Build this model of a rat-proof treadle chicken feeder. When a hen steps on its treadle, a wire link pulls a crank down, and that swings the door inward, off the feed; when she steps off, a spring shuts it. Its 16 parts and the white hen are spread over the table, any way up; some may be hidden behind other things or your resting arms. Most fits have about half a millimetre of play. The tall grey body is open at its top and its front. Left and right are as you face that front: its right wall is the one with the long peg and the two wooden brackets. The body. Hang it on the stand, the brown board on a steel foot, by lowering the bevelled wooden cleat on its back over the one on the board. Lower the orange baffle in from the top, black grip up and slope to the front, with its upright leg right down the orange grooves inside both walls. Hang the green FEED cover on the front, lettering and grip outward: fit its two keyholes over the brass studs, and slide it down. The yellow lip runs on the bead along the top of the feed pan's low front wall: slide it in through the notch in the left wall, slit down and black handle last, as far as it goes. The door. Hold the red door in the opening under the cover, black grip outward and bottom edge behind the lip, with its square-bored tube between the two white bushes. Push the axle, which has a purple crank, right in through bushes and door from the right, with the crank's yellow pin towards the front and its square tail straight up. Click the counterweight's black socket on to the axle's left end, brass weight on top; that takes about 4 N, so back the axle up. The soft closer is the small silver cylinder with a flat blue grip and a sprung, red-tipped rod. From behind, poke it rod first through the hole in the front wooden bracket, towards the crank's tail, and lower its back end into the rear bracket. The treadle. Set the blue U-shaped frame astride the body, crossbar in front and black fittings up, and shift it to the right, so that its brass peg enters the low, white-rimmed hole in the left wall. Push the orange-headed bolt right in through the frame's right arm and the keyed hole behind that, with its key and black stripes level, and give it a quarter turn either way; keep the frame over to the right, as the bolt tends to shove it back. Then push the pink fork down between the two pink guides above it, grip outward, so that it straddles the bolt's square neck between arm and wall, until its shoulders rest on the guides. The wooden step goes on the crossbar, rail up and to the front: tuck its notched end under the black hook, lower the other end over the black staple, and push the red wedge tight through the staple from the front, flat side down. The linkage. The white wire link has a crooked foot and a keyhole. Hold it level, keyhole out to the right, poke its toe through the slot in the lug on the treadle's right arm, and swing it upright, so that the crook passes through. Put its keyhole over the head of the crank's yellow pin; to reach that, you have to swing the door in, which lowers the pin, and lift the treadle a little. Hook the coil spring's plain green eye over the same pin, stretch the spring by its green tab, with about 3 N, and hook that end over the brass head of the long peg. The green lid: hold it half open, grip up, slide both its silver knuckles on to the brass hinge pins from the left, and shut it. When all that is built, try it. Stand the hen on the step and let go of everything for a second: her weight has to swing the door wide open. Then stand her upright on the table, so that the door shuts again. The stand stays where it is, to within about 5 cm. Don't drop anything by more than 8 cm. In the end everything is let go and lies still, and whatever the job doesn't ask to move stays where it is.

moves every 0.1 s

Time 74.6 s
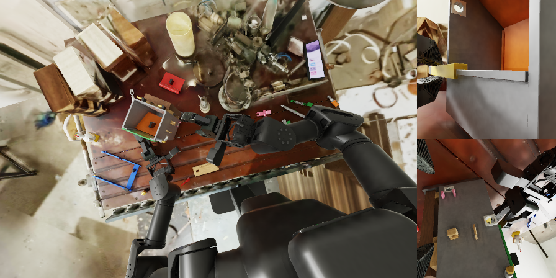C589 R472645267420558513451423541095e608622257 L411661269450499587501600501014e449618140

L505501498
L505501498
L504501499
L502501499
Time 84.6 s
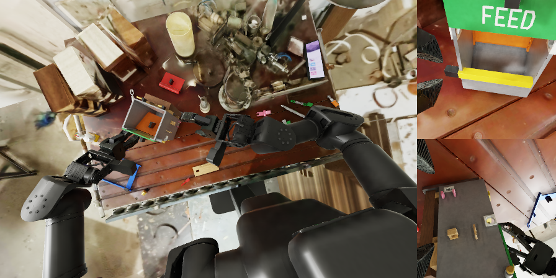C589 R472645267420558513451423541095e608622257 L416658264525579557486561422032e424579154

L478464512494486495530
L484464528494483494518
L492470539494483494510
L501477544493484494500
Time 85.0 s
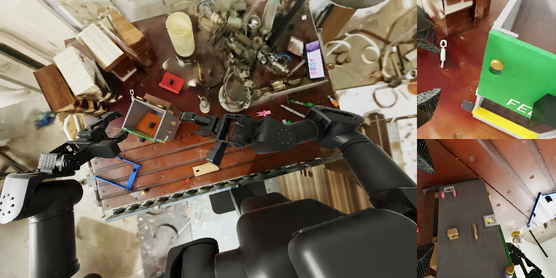C589 R472645267420558513451423541095e608622257 L409646275519582554512553416054e422576160

L505481545493484494500
L511485546492484494500
L514488548492484494500
L521492549492483494500
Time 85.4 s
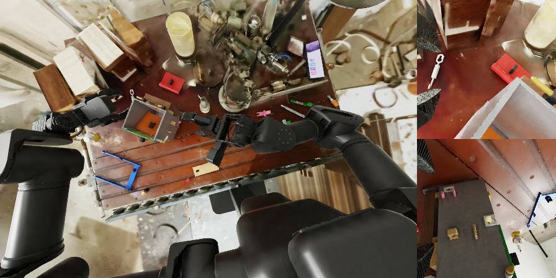C589 R472645267420558513451423541095e608622257 L413640294514586549539540417055e420567179

L523495548492482494500
L533502544490482493500
L537506542490480493500
L545515536490479493500
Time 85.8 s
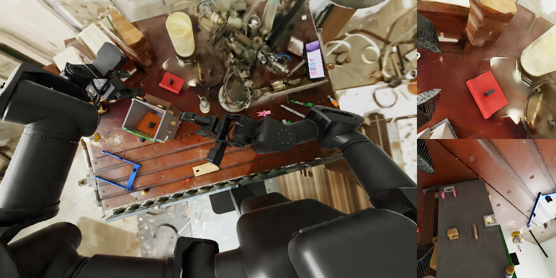C589 R472645267420558513451423541095e608622257 L427641312511591541566524429055e427560205

L550522531489477492500
L551534521488477491500
L549542515488476491500
L534541506490481493500
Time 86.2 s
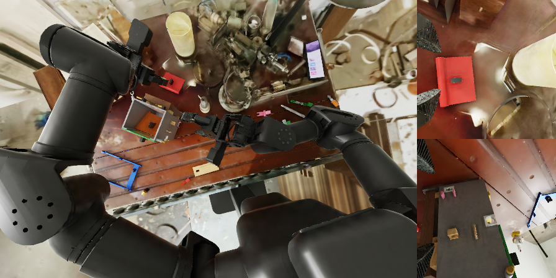C589 R472645267420558513451423541095e608622257 L446653320511595530588505453055e439563226

L522535501493487495500
L507520499497493498500
L503508499
hold
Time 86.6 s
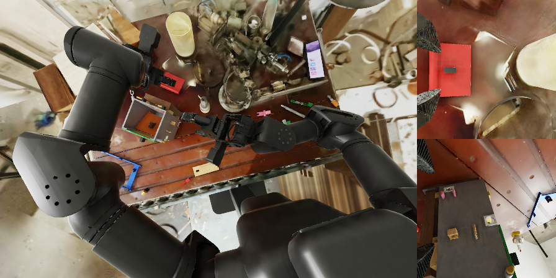C589 R472645267420558513451423541095e608622257 L450660321511596527592500460055e444567232

hold
hold
L500511502499500500481
L502520505499500500481
L503525505499500501485
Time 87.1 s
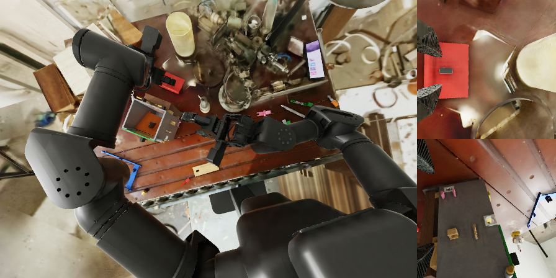C589 R472645267420558513451423541095e608622257 L451664322511596527592500460040e446570233

L502524504499500500494
L501520503
L500518502
L501513502
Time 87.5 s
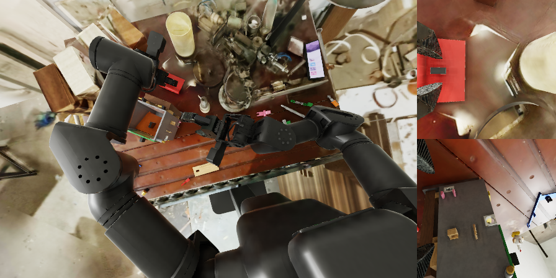C589 R472645267420558513451423541095e608622257 L451671324512596526592500461037e449574236

L501509501
L500505500
L499503500
L499501500
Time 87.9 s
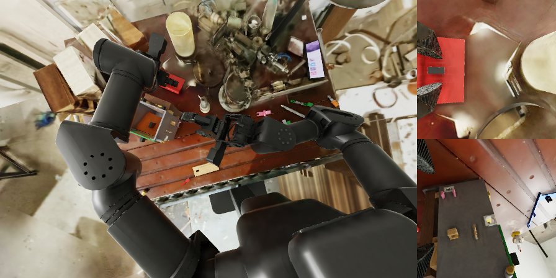C589 R472645267420558513451423541095e608622257 L451673324512596526592500461037e449575236

hold
hold
hold
L500501499500500501464
L500501500500500501464
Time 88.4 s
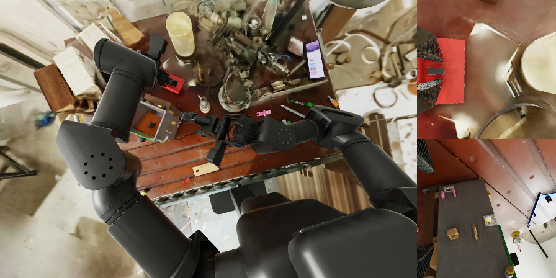C589 R472645267420558513451423541095e608622257 L451673324511596526592500461019e450575236

L501500499500500500473
L500500500500500500492
L500500500500500500491
L500500500500500500491
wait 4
R516503500502497498460 L500492500
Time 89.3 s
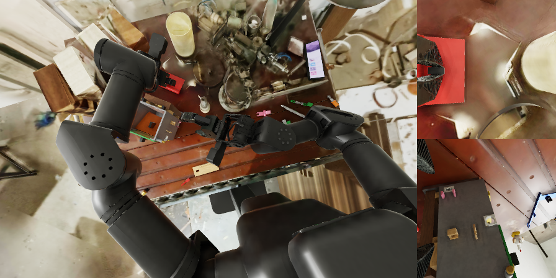C589 R473645267420558512451423541093e610621257 L451673324511596526592500460010e449574236

R532505499503494495460 L500484500
R552508501503492491465 L500479501
R562507502502492490480 L500479502
R568507506500494488494 L501487502
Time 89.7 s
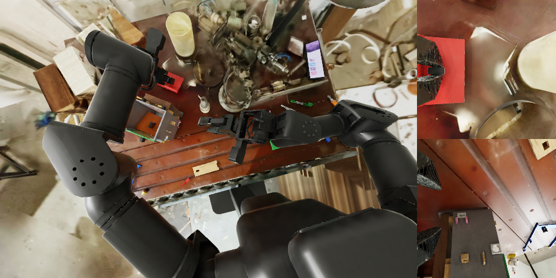C589 R494648265426568504437429532056e626615259 L451667324510596526592501460010e448571236

R568506505498495487500 L501493502
R567504505496497488500e546481489 L501498500
R567504505493499488500e544482484 L500498500
R567505502490502488500 L500498501
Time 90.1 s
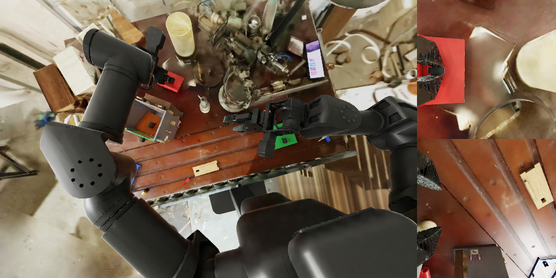C589 R521650266440580495424445535055e644606255 L451666324511596526592500460010e448571236

R568504502490503488500 L500498501
R568504501488505489500 L500498501
R568504502487508490500 L500498501
R568504501487510491500 L500498501
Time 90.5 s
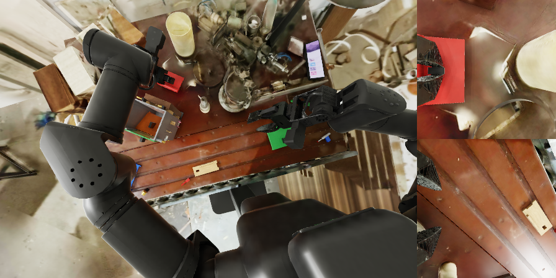C589 R547651266451586483421464549055e660594248 L451666324511596526592500460010e448571236

R569503499486512491500e535468469 L500498501
R569503499485515492500e532462466 L499498501
R569505497484517493500
R571506498485520494500
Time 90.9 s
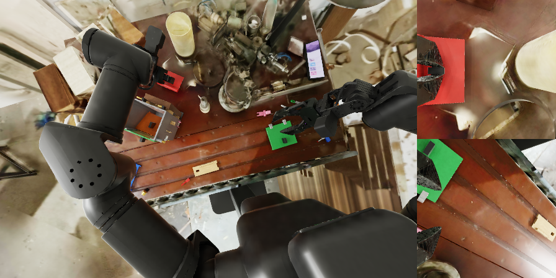C589 R573651265454585474431484571055e672577235 L451666324511596526592500460010e448571236

R571505499486522495500
R572506498486525496500
R571507497487527497500
R568508496489528499500
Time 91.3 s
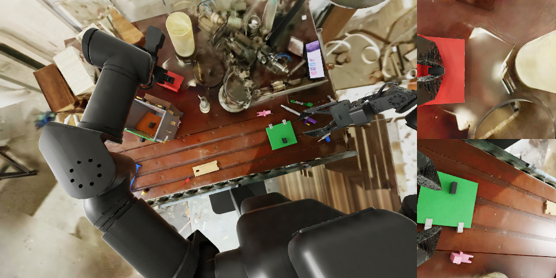C589 R599652265446580476460500592055e676554223 L451666324511596526592500460010e448571236

R564508497490529501500
R561509497492529502500
R556510499494529503500e495478489
R551512499496529505500e497488493
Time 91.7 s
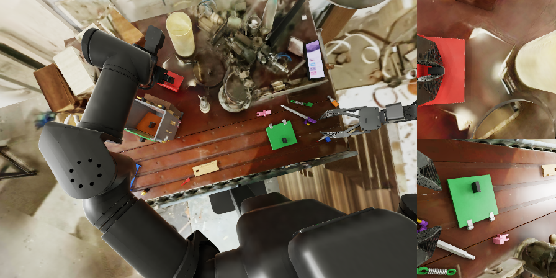C589 R620655266434575495501508600055e675543216 L451666324511596526592500460010e448571236

R549515499497529506500
R544518501499528507500
R539520505501527508500
R527518505502521508500
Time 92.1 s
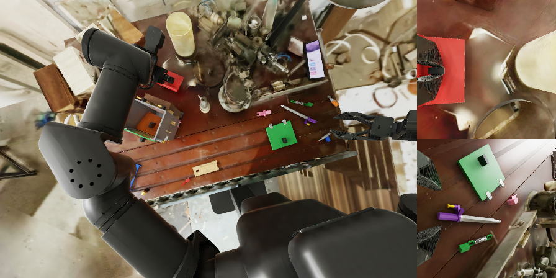C589 R637660269429567522538509592055e676546214 L451666324511596526592500460010e448571236

R518516503502515507500
R508509502501508504500
R502505499
hold
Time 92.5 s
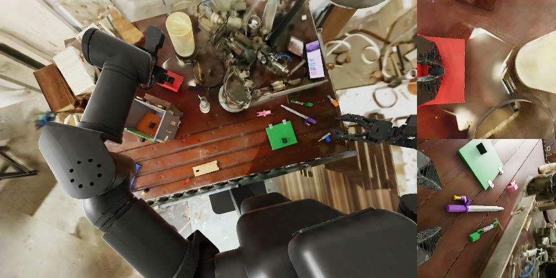C589 R640663270429563530547510588055e678551215 L451666324511596526592500460010e448571236

hold
hold
R493506503500500500485
R487513506500500500485
R481515506500499501488
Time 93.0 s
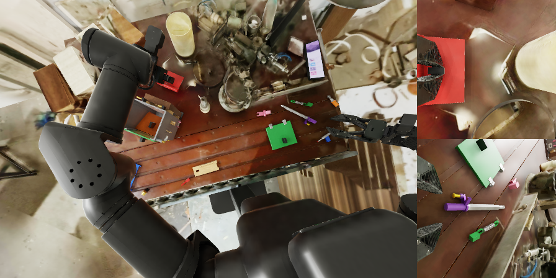C589 R638667271429563531547510588044e678553216 L451666324511596526592500460010e448571236

R481515507500499501495
R482514507
R483512506
R485510505
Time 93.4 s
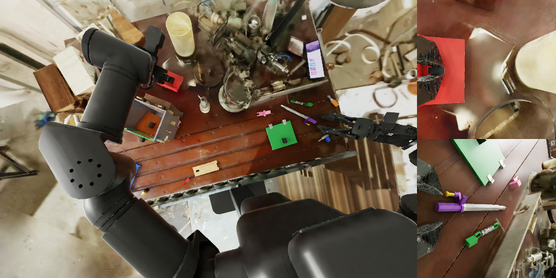C589 R632672274429563531547510588041e678558218 L451666324511596526592500460010e448571236

R487508504
R490506503
R493504502
R496502501
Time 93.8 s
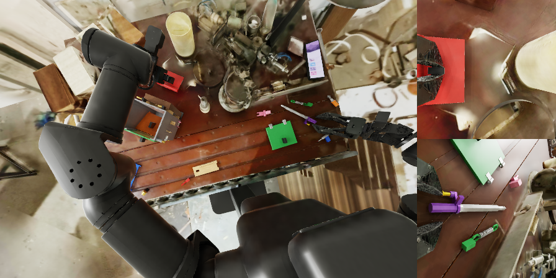C589 R628675275428563531547511588041e678560219 L451666324511596526592500460010e448571236

hold
hold
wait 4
R500500500500500500460
R500500500500500500460
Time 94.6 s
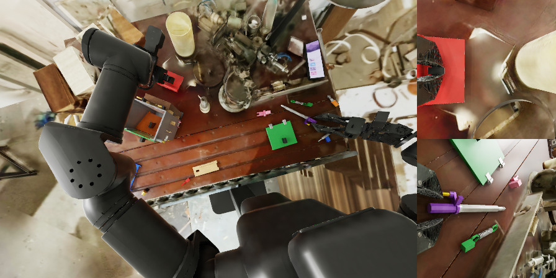C589 R628675275428563530547511588022e678560219 L451666324511596526592500460010e448571235

R500500500500500500469
R500500500500500500487
R500500500500500500487
R500500500500500500487
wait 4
R500491500 L505486500505504500491
R500482500 L510472500510507499491
